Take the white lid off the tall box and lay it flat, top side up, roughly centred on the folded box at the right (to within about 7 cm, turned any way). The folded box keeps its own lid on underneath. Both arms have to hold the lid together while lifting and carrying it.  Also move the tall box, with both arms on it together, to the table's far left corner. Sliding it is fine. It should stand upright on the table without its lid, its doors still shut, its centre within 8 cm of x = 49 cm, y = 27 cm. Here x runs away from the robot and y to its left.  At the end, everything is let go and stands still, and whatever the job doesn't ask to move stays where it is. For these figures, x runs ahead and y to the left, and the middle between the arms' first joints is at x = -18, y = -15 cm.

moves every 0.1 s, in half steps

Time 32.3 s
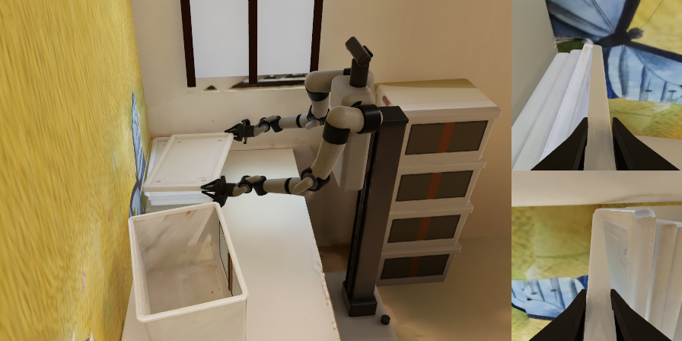C534 R461810782401514506514599497020e567757734 L443809667403513521487401502020e552757616

L500504504
hold
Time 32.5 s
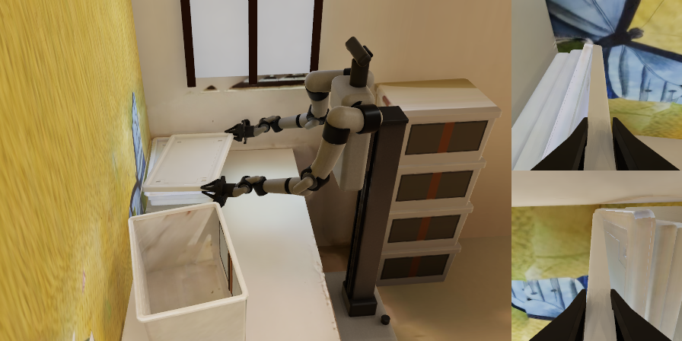C534 R461810782401513506513599497020e566757734 L443810667403513521487401502020e552757616

hold
hold
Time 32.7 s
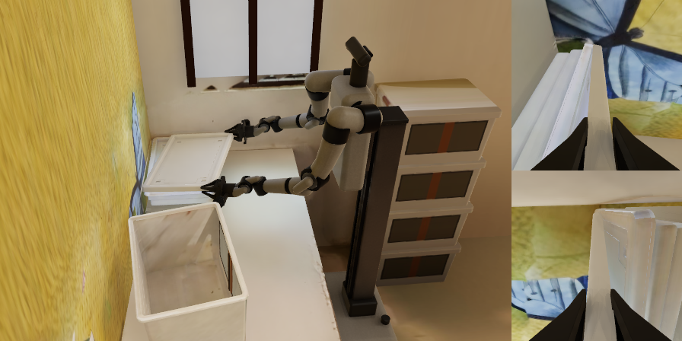C534 R461810782401513506513599497020e566757734 L442810667403513521487401502020e552757616

R498506500500500500521 L502508502500500500521
R498514500500500500521 L502516502500500500521
